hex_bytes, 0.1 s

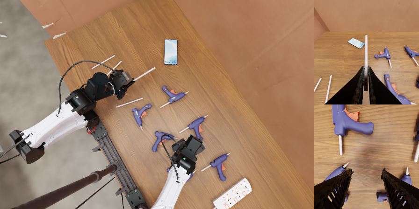R 141 934 -30, 19 97 16, 55 3 -83, 62. L -108 810 278, 74 49 46, 53 -1 -85, 6. Camera 999, 1 98 21, 100 -1 0

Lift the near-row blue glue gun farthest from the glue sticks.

7DB8437F080A7F77F94D7800800800800800800FFF
